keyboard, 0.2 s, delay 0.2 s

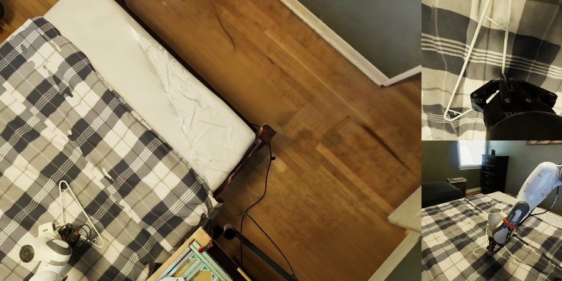R -725 1401 -381, 0 100 -3, -46 -3 -89, 6. Camera 1445, 0 100 7, 100 0 0

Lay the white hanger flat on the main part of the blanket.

> f1 x6
